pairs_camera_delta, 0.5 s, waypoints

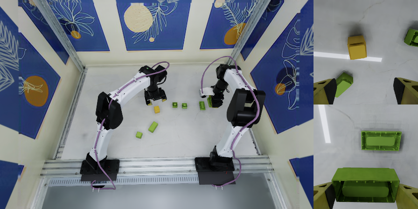R 340 -18 890, -5 57 82, 0 -82 57, 63. L 1 -15 862, 17 51 84, 96 -27 -2, 63. Camera 851, -1 -51 -86

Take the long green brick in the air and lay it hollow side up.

R: position x=+26 y=+35 z=+15 rotation rx=-5.9 ry=+1.7 rz=-3.1 grip=-10 | L: position x=-20 y=+38 z=+25 rotation rx=-5.2 ry=-14.5 rz=+5.6 grip=+1
